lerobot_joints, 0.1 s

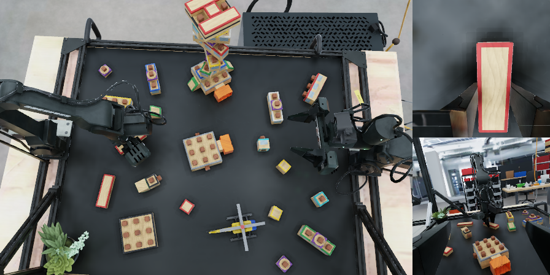R joints -14 9 0 14 -15 10, 17 -211 209, -1 99 10, 99 3 -15, 80. L joints 6 85 39 -40 -4 -37, 29 235 14, 6 -7 -100, -74 -67 0, 31. Camera -223 -13 959, 28 2 -96, 5 -100 0
{"right_j1.pos": -14.1, "right_j2.pos": 8.8, "right_j3.pos": 0.1, "right_j4.pos": 14.4, "right_j5.pos": -15.2, "right_j6.pos": 10.3, "right_grip.pos": 100, "left_j1.pos": 5.8, "left_j2.pos": 85.0, "left_j3.pos": 38.9, "left_j4.pos": -39.8, "left_j5.pos": -3.5, "left_j6.pos": -36.7, "left_grip.pos": 39}

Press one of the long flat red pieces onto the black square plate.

{"right_j1.pos": -14.1, "right_j2.pos": 8.8, "right_j3.pos": 0.1, "right_j4.pos": 14.4, "right_j5.pos": -15.2, "right_j6.pos": 10.3, "right_grip.pos": 100, "left_j1.pos": 5.7, "left_j2.pos": 85.0, "left_j3.pos": 39.0, "left_j4.pos": -39.8, "left_j5.pos": -3.5, "left_j6.pos": -36.7, "left_grip.pos": 0}
